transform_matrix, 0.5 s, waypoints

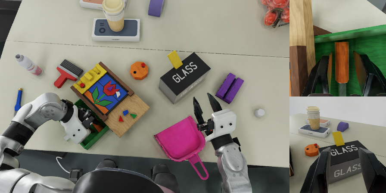R 288 -140 181, 89 46 -5, 46 -89 4, 33. L 192 155 36, -7 -59 -81, -72 59 -37, 26. Camera 70 -22 728, 34 6 -94, 16 -99 0
right matrix: 0.027 0.458 0.889 0.288 0.054 -0.888 0.456 -0.140 0.998 0.036 -0.049 0.181; gripper: 0.033
left matrix: -0.690 -0.720 -0.070 0.192 -0.554 0.588 -0.589 0.155 0.465 -0.368 -0.805 0.036; gripper: 0.026

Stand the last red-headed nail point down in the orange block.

right matrix: 0.027 0.459 0.888 0.288 0.054 -0.888 0.457 -0.140 0.998 0.035 -0.049 0.181; gripper: 0.034
left matrix: -0.573 -0.819 -0.027 0.207 -0.647 0.473 -0.598 0.174 0.502 -0.325 -0.801 0.107
